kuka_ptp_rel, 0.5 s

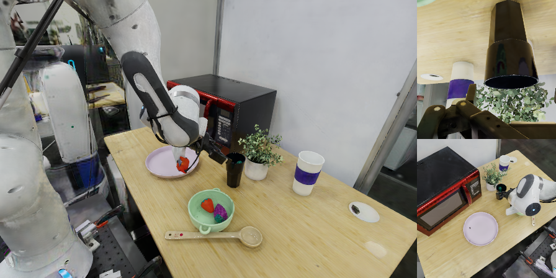R joints -7 7 5 -142 -134 154 150, 553 -40 151, 70 -32 -64, 42 91 0, 87. Camera 58 -475 598, 59 63 -50, 74 -68 1

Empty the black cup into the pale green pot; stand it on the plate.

PTP_REL {A1 -0.88, A2 7.92, A3 0.12, A4 5.80, A5 -3.78, A6 -1.61, A7 2.92}
GRIP(86.9)
